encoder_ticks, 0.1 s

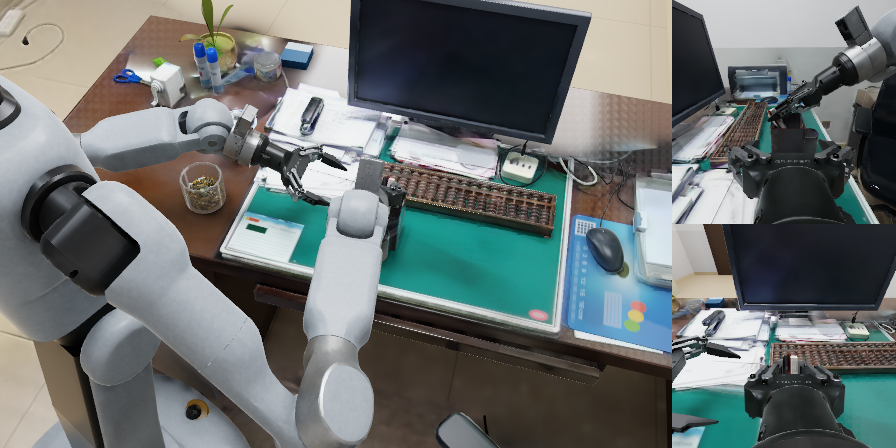R joints -51 35 -3 106 58 -31 9, 580 -234 136, 77 30 -55, 37 -93 1, 25. L joints 46 -72 8 -88 -17 21 33, 511 -164 133, 35 -88 -31, -93 -37 0, 102. Camera -196 -741 1110, 49 41 -77, 63 -77 -1
1465,2442,2014,3254,2713,1693,2156,25,2573,1233,2144,1047,1852,2284,2419,102

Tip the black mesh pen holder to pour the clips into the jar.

1465,2442,2014,3254,2713,1694,2156,14,2573,1233,2144,1047,1852,2284,2419,102
